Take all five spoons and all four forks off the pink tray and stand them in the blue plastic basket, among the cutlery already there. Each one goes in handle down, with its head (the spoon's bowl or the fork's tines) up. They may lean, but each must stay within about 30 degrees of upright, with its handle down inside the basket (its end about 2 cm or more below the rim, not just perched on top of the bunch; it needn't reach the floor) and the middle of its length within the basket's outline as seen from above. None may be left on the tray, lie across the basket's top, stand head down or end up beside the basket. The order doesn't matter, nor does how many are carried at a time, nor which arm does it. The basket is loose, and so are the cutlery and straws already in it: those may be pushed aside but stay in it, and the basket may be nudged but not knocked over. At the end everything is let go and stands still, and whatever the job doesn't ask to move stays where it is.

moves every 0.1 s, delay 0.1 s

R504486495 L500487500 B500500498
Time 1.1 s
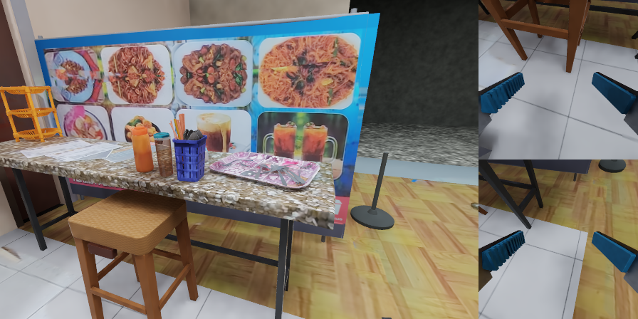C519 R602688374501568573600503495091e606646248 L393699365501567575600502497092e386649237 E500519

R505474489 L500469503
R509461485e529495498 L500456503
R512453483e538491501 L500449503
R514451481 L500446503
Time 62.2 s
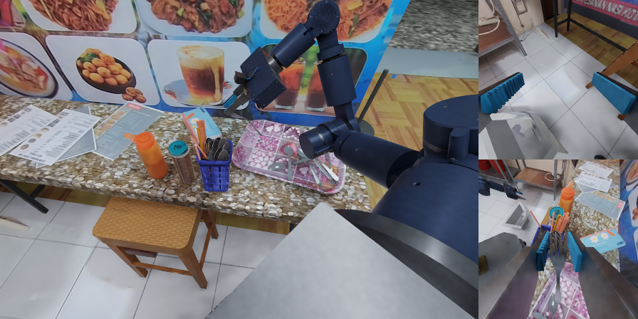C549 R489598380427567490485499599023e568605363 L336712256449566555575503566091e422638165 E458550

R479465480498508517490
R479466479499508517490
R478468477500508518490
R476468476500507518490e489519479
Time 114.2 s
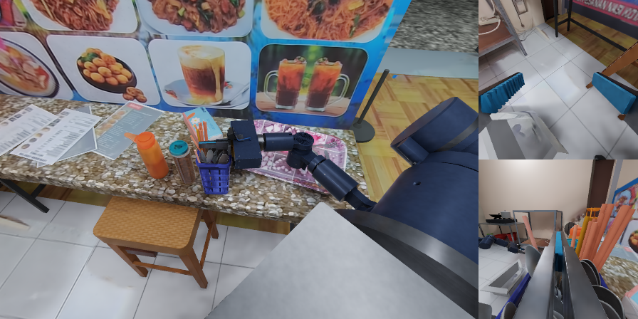C549 R471619366401493489489501599000e583635317 L336712255449566555575503566091e422638165 E458550

hold
hold
hold
R500500500500500500540
R500499500500500500540
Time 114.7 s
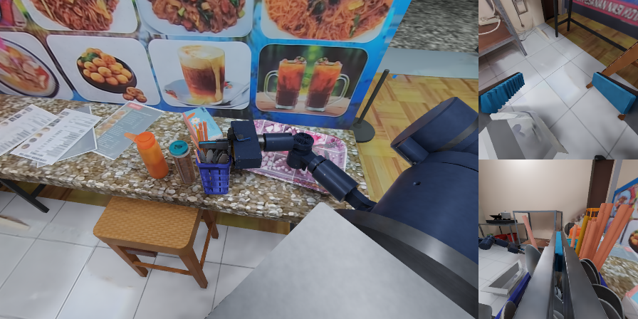C549 R471619366401493489489501599007e583635317 L336712255449566555575503566091e422638165 E458550

R500500500500500500533
R500500500500500500512
hold
hold
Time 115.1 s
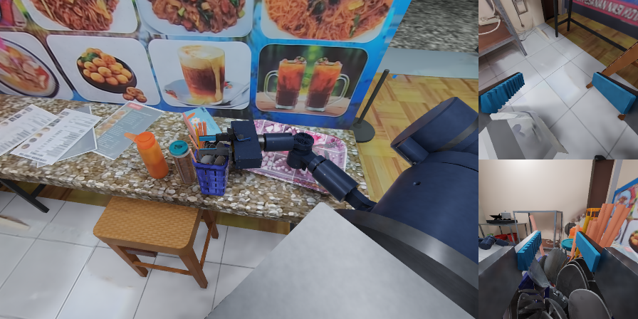C549 R471619366401493489489501599047e583635317 L336712255449566555575503566091e422638165 E458550

hold
hold
R503496500
R506492501500500499500
R509487502
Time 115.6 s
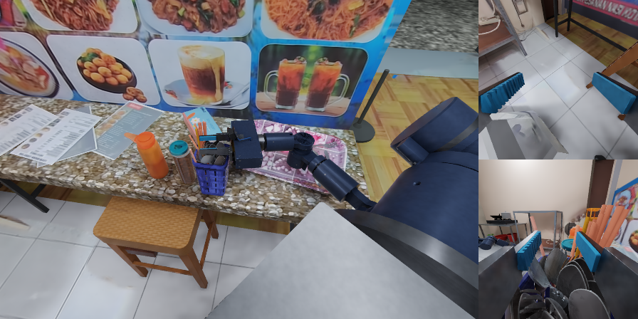C549 R472618366401493489489502599047e584635317 L336712255449566555575503566091e422638165 E458550

R512485502500500498500
R518481505501500492500
R522478508502500487500
R522481509503500485500
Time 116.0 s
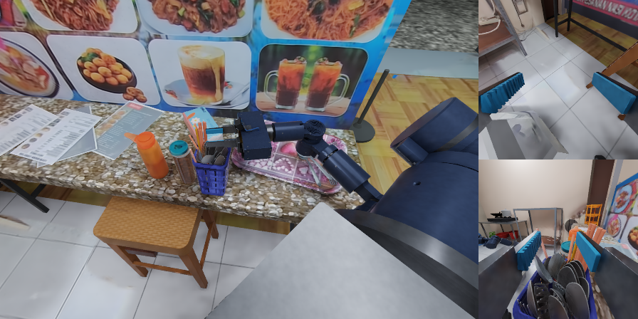C549 R478612367401501488489504599047e591632322 L336712255449566555575503566091e422638165 E458550

R520484509503500484500
R519485509504500484500
R519485509504500484500
R517487508503500486500
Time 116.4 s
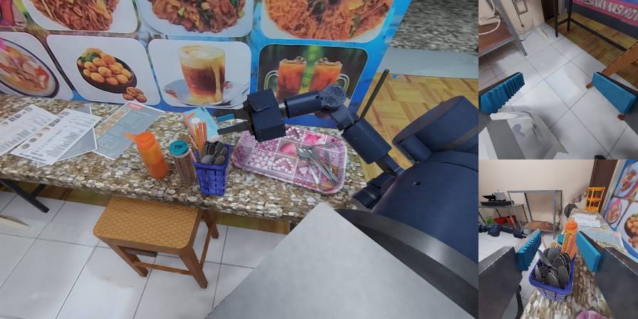C549 R486604371404524489489503599047e602622338 L336712255449566555575503566091e422638165 E458550

R515488508503500488500
R511492506502499491500
R507494504501500494500
R503497501
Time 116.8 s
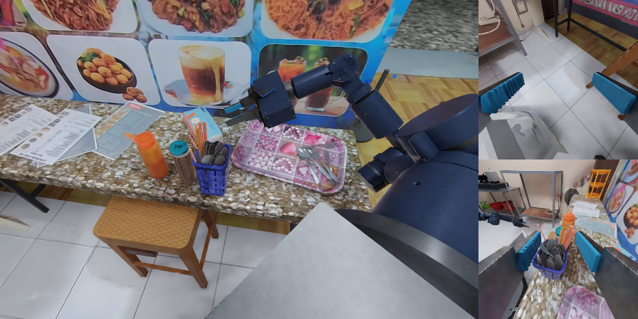C549 R492600374409539489489501599047e606612348 L336712255449566555575503566091e422638165 E458550

hold
hold
hold
R502508503499501498500e500500500
R508527511496504490500e500498502
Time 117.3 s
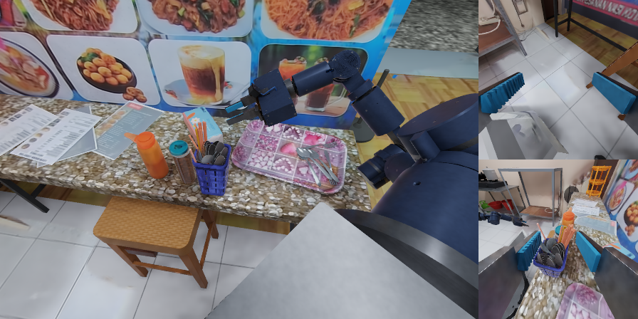C549 R492600374409541490490502599047e606610350 L336712255449566555575503566091e422638165 E458550

R519551521491509481500e500495504
R533571530488515473500e500494505
R549582535486520467500e500493506
R566583537485525464500e501491507
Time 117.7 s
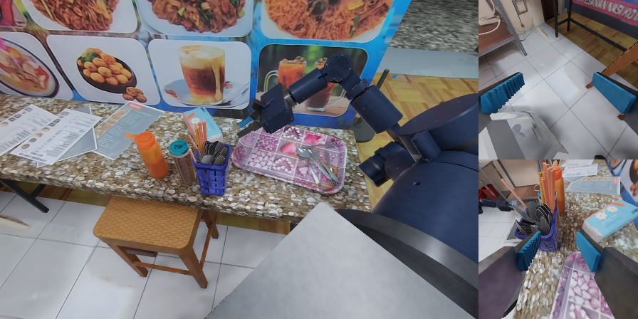C549 R503625384426567496510517598047e606609351 L336712255449566555575503566091e422638165 E458550

R581577536486529462500e501491507
R590566530488530463500e501491507
R591550523491530466500e501492506
R582533516494527470500e501493505
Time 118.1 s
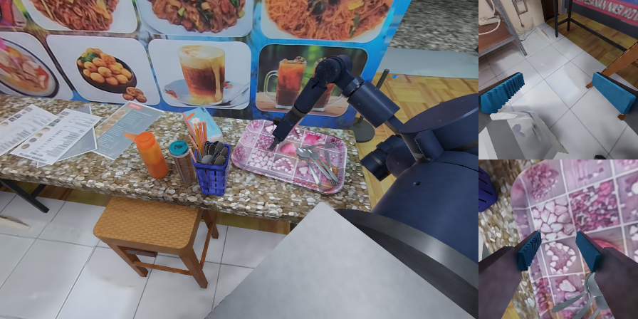C549 R537655398471596502560516578047e606605354 L336712255449566555575503566091e422638165 E458550

R564519510496521477500e500494504
R539509505498513487500e500497502
R515503502499505495500e501499500
R503501500
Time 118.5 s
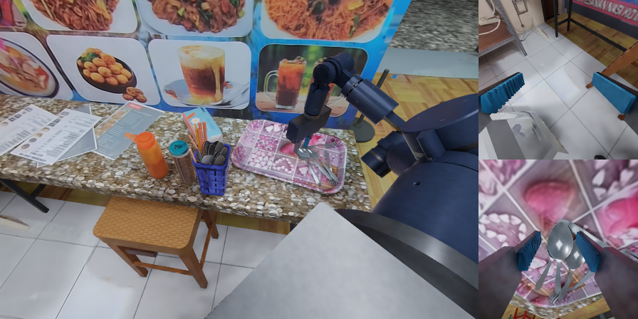C549 R559663402499600501581500559047e607603355 L336712255449566555575503566091e422638165 E458550

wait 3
R499500501
R499501501500501501500
R499502501
R499502501501502500500
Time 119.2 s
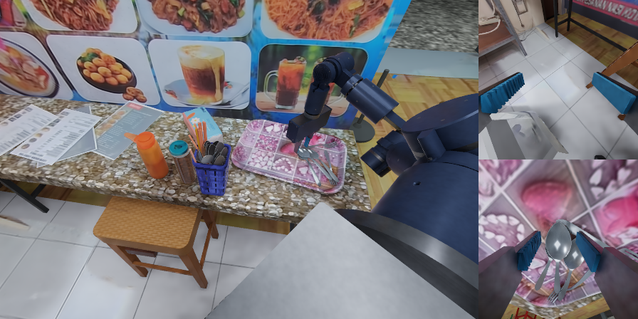C549 R560663403499600501581500558047e607603355 L336712255449566555575503566091e422638165 E458550

hold
R500501500
R500502500
R499503500
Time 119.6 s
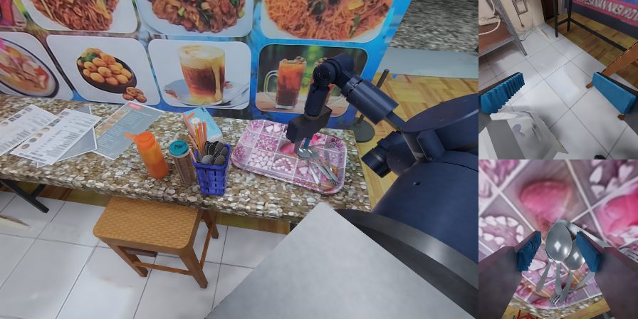C549 R560664403499600501582500557047e607604355 L336712255449566555575503566091e422638165 E458550

R500503500
hold
R500501500
R499502500
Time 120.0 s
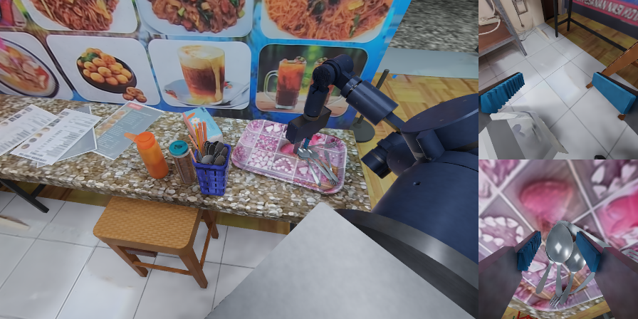C549 R559665403499600502582500557047e607604355 L336712255449566555575503566091e422638165 E458550

R500503500
R500503500
hold
R500502500
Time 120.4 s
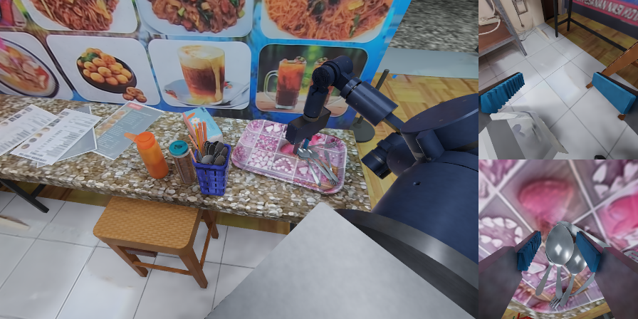C549 R559666403499600502582500557047e607604355 L336712255449566555575503566091e422638165 E458550

R500502500
R500502500
R500503500
R500502500
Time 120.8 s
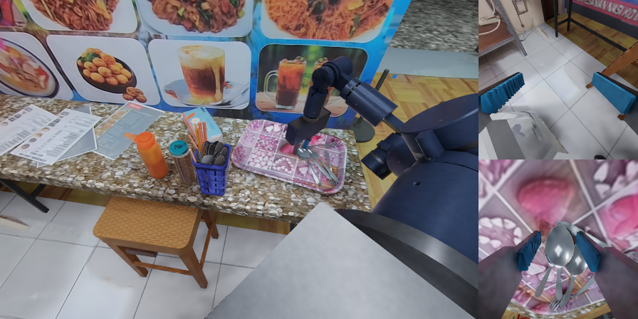C549 R559667403499600502582500557047e607604355 L336712255449566555575503566091e422638165 E458550

hold
hold
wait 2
R500500500500500500460
R500500500500500500460
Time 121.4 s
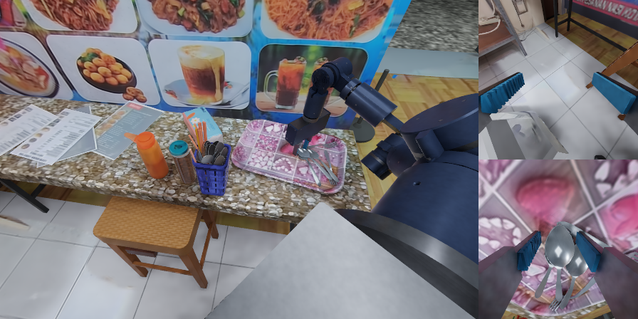C549 R559667403499600502582500557041e607604354 L336712255449566555575503566091e422638165 E458550

R500500500500500500465
R500500500500500500465
R500500500500500500465
hold
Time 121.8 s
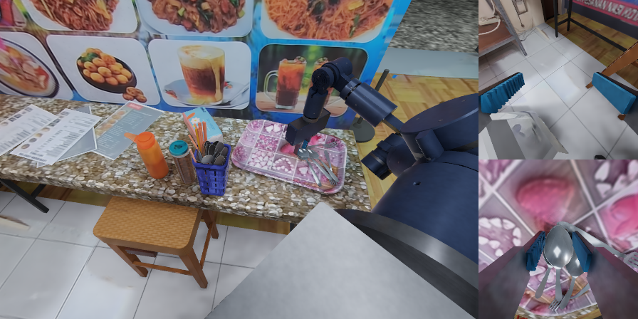C549 R559667403499600502582500557036e607604354 L336712255449566555575503566091e422638165 E458550

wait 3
R500497500502500502490
R500493500504500503490
R502488499507500505490
R502483498510500506490
R499489503506500504490
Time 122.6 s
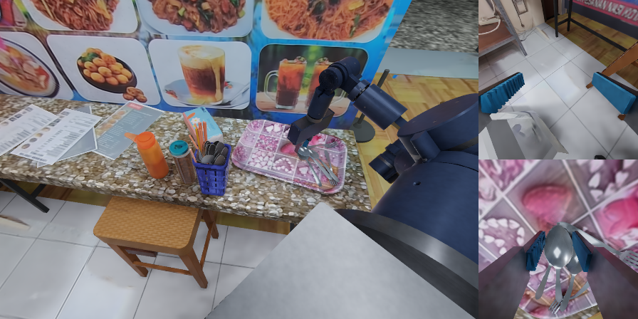C549 R559663403494599510583500557036e611605351 L336712255449566555575503566091e422638165 E458550

R495497509
R492499512
R491499512
R491499512
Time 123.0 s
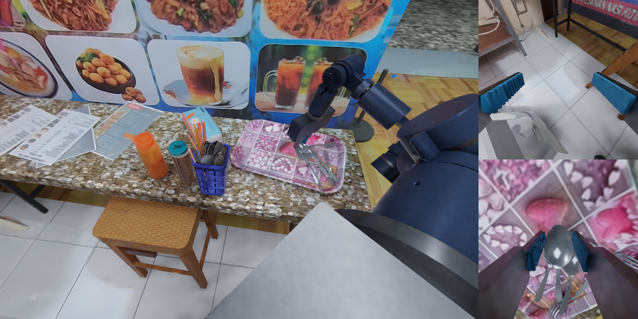C549 R557661406491599513583500556036e612604351 L336712255449566555575503566091e422638165 E458550

R492499511
R490483507502499501490
R488468504504497503490
R482463497508493506490
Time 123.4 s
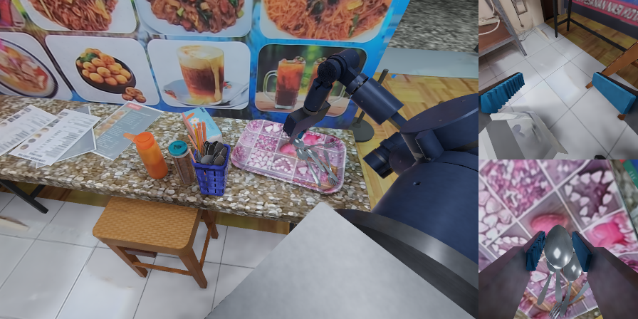C549 R553657410490598515582500558036e609604354 L336712255449566555575503566091e422638165 E458550

R477464490511490509490
R473465485512490510490
R470465483512490510490
R468464480511489511490
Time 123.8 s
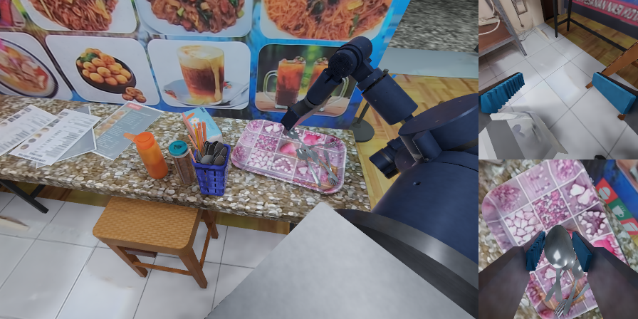C549 R543641405474593528573500568036e612603352 L336712255449566555575503566091e422638165 E458550

R466463479510489512490
R465463479510490512490
R463464478509490511490
R462464478508490511490
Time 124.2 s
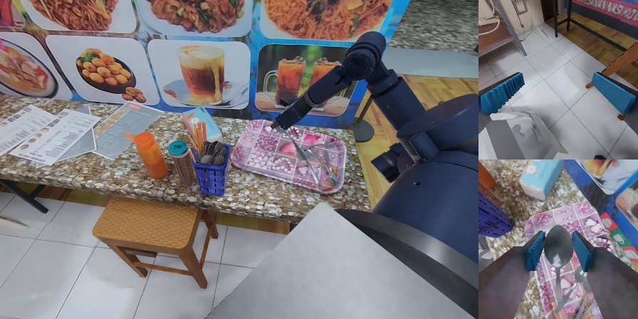C549 R529625396454582536562500579036e613605350 L336712255449566555575503566091e422638165 E458550

R462463478508491512490
R462464477508491512490
R462465477507491512490
R462465477506491512490
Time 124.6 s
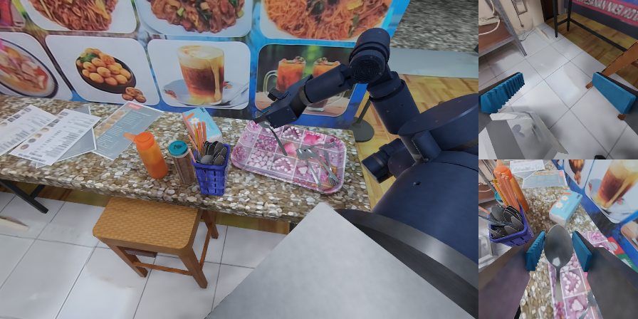C549 R513610387436568537550500586036e607608351 L336712255449566555575503566091e422638165 E458550

R461465476506491512490
R461465476506491513490
R461465476505491513490
R460466476504491512490
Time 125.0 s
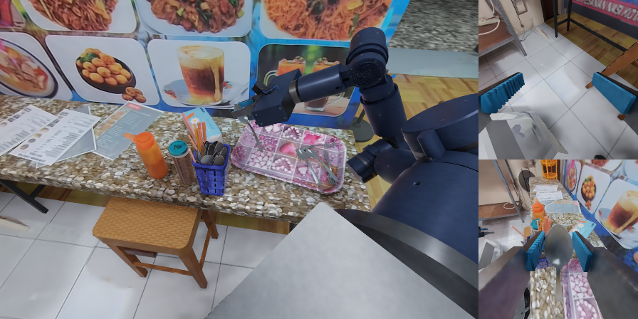C549 R496595376421552532538501592036e598610354 L336712255449566555575503566091e422638165 E458550

R460466475504491512490
R460466475504492512490
R460467475504492512490
R465471478503492511490
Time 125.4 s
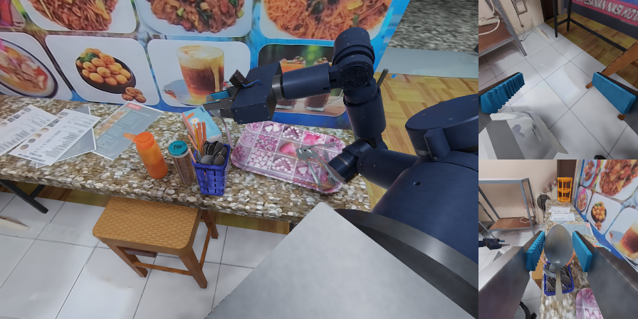C549 R479581366409535524526501597036e585612355 L336712255449566555575503566091e422638165 E458550

R470475481502493510490
R479482487501496507490
R486488491501497504490
R493495495
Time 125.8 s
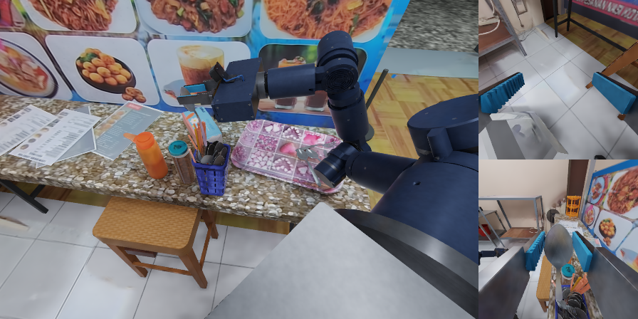C549 R469572358404523517517501598036e576614355 L336712255449566555575503566091e422638165 E458550

R498499498
hold
hold
R502501502499500501490
R503502504
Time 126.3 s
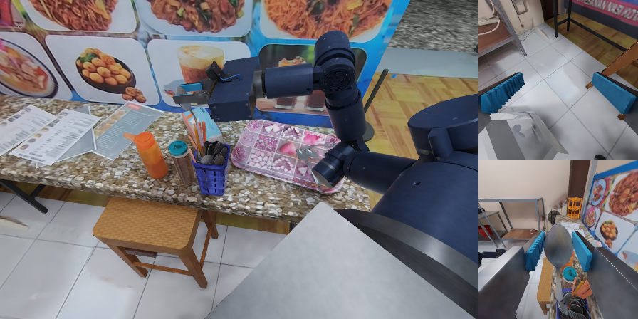C549 R468571358404521516516501599036e575614354 L336712255449566555575503566091e422638165 E458550

R504504505499501502490
R504505506499501503490
R504505506499500503490
R505505506498500503490
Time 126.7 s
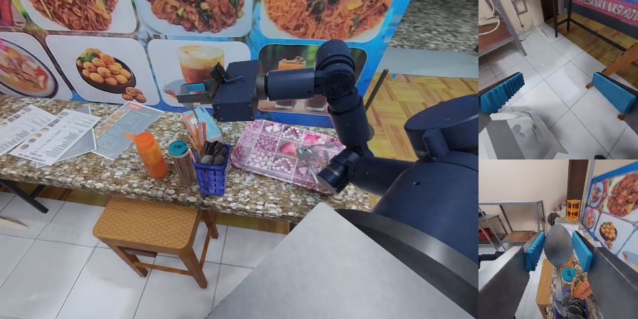C549 R469572360403518516517502599036e579617351 L336712255449566555575503566091e422638165 E458550

R505505506498500503490
R505505506
R505505506499500502490
R504505506498500503490
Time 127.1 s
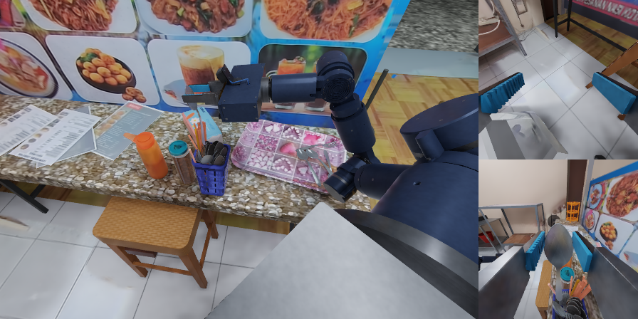C549 R471574363402515516517504598036e584621347 L336712255449566555575503566091e422638165 E458550

R504505506498500503490
R505505506498500503490
R505505506498500503490
R504505506499501503490
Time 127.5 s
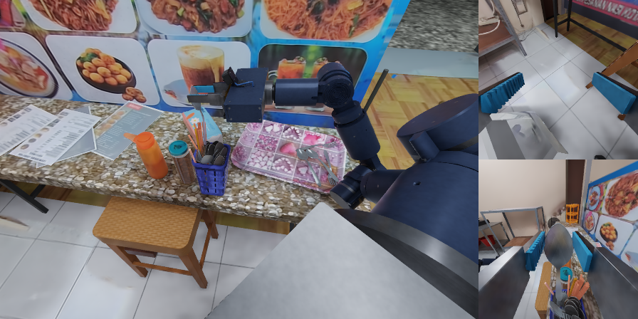C549 R473576365402511516517507598036e588624342 L336712255449566555575503566091e422638165 E458550

R504505506499501502490
R505505506498500502490
R505505506498500503490
R504505505
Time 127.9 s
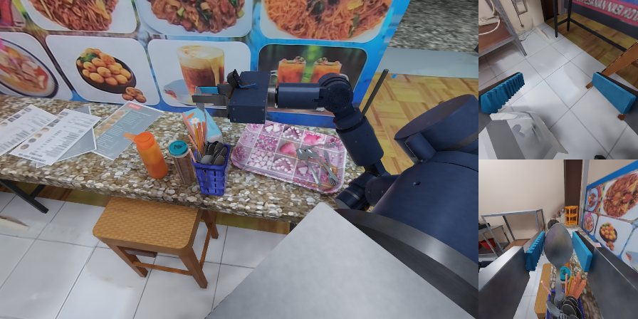C549 R475578368402507516517509598036e590626337 L336712255449566555575503566091e422638165 E458550

R502507502
R500508500
R500509499
R500509499
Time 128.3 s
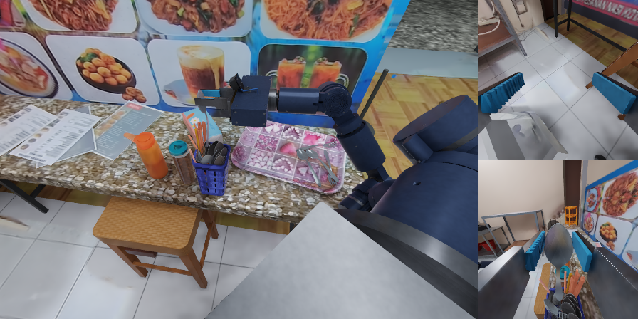C549 R476581369402507517517510598036e592627334 L336712255449566555575503566091e422638165 E458550

R500509499
R500509499
R500509499
R499509499
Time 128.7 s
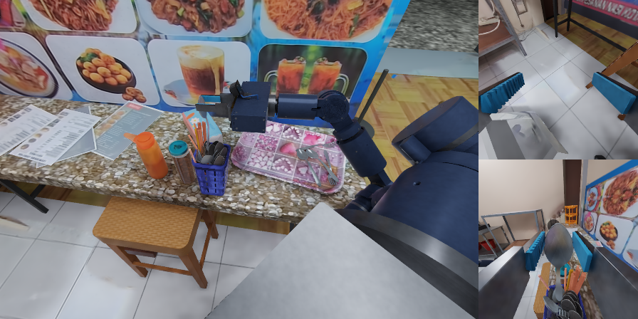C549 R476585369402507517517510598036e593629330 L336712255449566555575503566091e422638165 E458550

R499509499
R500509499
R500509498
R500509499
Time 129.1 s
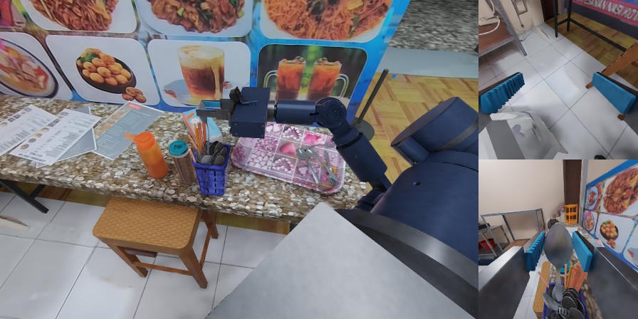C549 R475589368402507517517510598036e594630327 L336712255449566555575503566091e422638165 E458550

R500509499
R500509499
R500509499
R500509499
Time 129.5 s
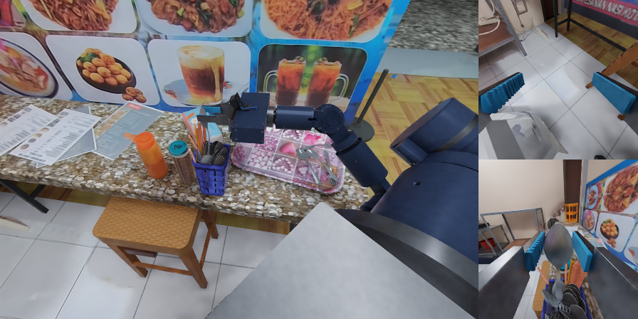C549 R475593368402507517517510598036e595631323 L336712255449566555575503566091e422638165 E458550

R500509499
R500509499
R500509499
R499509498
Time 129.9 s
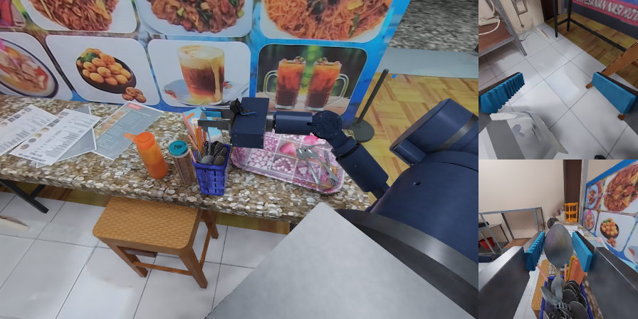C549 R475596368402506517517510598036e596632320 L336712255449566555575503566091e422638165 E458550

R499509498
R499509498
R499509498
R499509498500500499490
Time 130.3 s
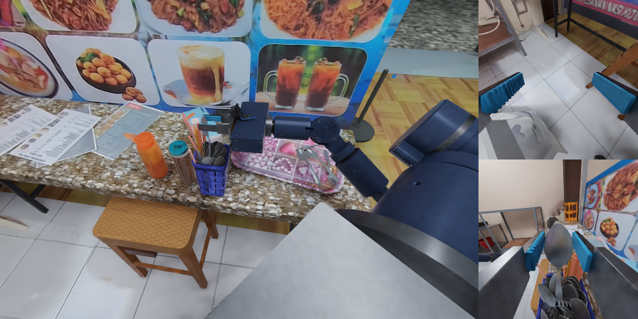C549 R475599367402506517518509598036e596632317 L336712255449566555575503566091e422638165 E458550

R499510498
R499509498
R499509498501500499490
R499509498
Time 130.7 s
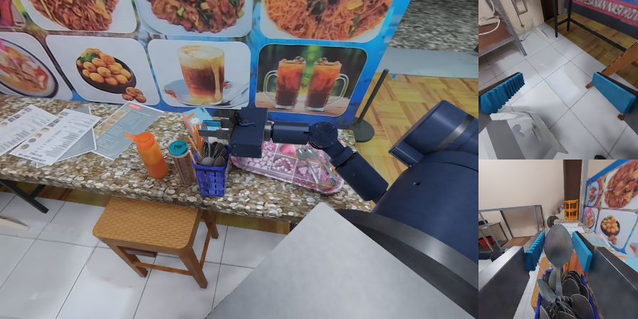C549 R475604367402507517518509598036e596633315 L336712255449566555575503566091e422638165 E458550

R499509498
R500509499
R499509498500500499490
R499509498
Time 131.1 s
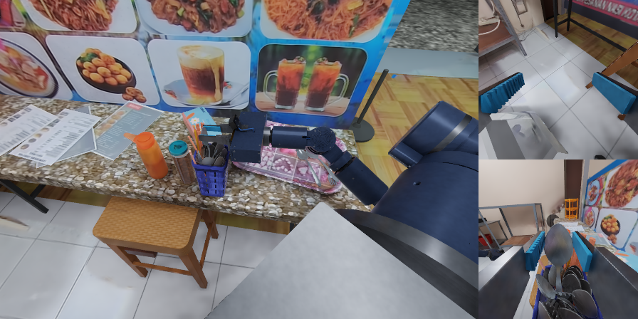C549 R474607366402508517518508598036e597633312 L336712255449566555575503566091e422638165 E458550

R500509499501499499490
R501509499
R501509500501500499490
R501508500
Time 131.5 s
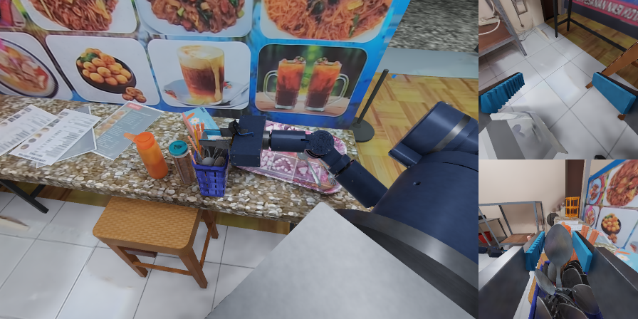C549 R474611365402509516517507598036e597633311 L336712255449566555575503566091e422638165 E458550

R501505500
R501505500501500500490
R501506500
R501506500501500500490
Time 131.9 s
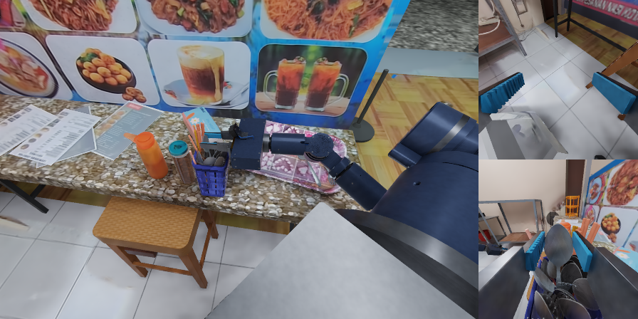C549 R475614365402510517517505598036e597634309 L336712255449566555575503566091e422638165 E458550

R501505500
R501505500501500499490
R501504500
R501504500
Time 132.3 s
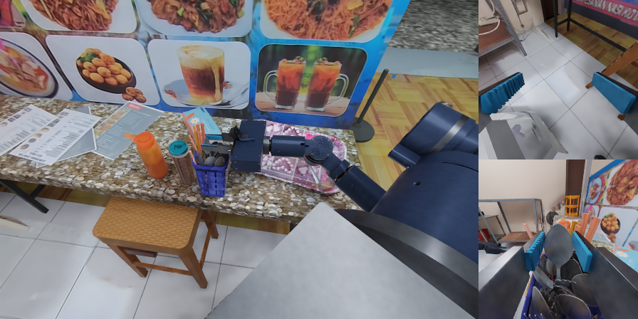C549 R475616365402510517517504598036e598634308 L336712255449566555575503566091e422638165 E458550

R501504500
R501503500
R501503500501500500490
R500503500
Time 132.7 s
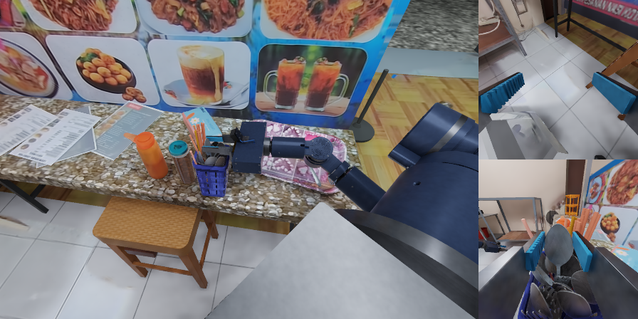C549 R476618366402510517517503598036e598634307 L336712255449566555575503566091e422638165 E458550

R500503500
R501502500
hold
R500502500
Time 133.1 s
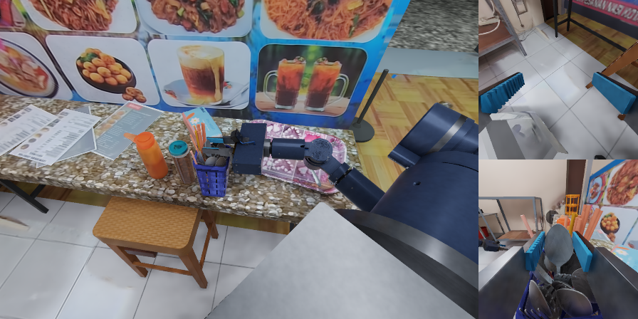C549 R476619365402510517517502598036e598634306 L336712255449566555575503566091e422638165 E458550

R500502500501500499490
R501502500
R501503500
R500503500
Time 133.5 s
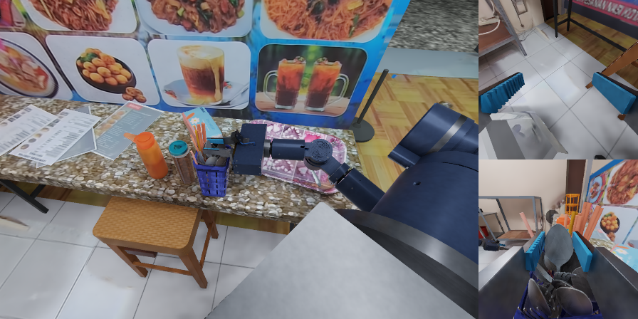C549 R476620365402511517517502599036e598634306 L336712255449566555575503566091e422638165 E458550

R500502500
R500502500
R500502500
hold
